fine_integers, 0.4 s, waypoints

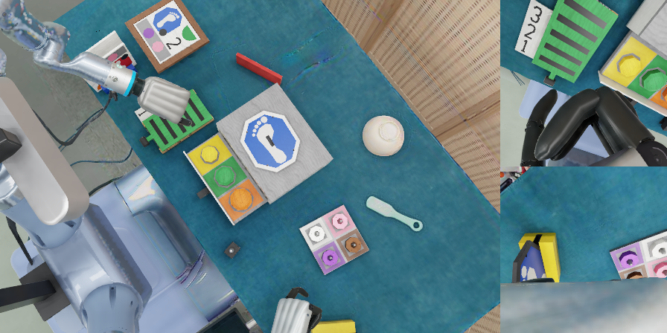R 317 -361 170, 27 -13 -95, 52 85 3, 62, tips -26 81 130, -41 130 149, -39 76 93, -50 75 74, -64 75 60. L 326 203 180, -15 -9 -98, 50 -86 0, 65, tips 15 84 133, 33 135 152, 30 71 85, 43 79 70, 57 75 56. Camera 304 -154 1217, 10 14 -99, 82 -58 0
31748,-36102,16982,7787,27312,-746,6180,-2579,8150,12991,-4135,13041,14853,-3911,7588,9267,-5035,7527,7373,-6411,7500,5953,32561,20317,17967,29804,8062,-2623,6454,1502,8415,13342,3343,13528,15167,2965,7143,8530,4252,7863,6977,5655,7489,5631

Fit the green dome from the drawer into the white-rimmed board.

32986,-21129,14003,9745,28929,421,6760,-2579,8149,12992,-4137,12996,14850,-3908,7588,9261,-5035,7527,7373,-6411,7500,5953,32564,20320,17970,29794,8050,-2629,7167,1489,8464,13296,3350,13444,15164,2964,7143,8530,4252,7863,6977,5654,7489,5631
